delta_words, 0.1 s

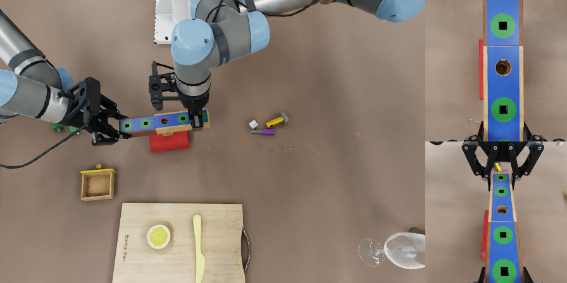R -208 701 339, 64 76 10, 15 0 -99, 49. L -23 699 368, 0 100 0, -15 0 99, 49. Camera 803, 4 92 39, 100 -4 0

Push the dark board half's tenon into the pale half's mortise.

R right 2 down 4 away 1 tipaway 0 close 41 L right 1 down 7 away 1 tipaway 0 close 40
